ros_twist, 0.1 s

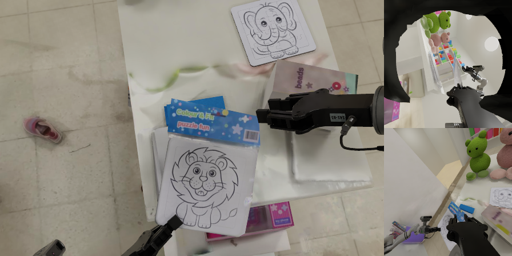R 374 -126 206, 34 72 -61, 52 -68 -51, 30. L 263 28 75, 50 -85 16, -33 -2 94, 3. Camera 197 13 749, 30 -5 -95, -17 -99 0

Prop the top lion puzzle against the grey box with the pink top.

right_twist: {linear: {x: -0.048, y: -0.070, z: 0.104}, angular: {x: 0.34, y: 0.02, z: 0.48}}
right_gripper: {position: 0.030}
left_twist: {linear: {x: 0.030, y: 0.005, z: 0.115}, angular: {x: 0.12, y: -0.52, z: -0.42}}
left_gripper: {position: 0.000}
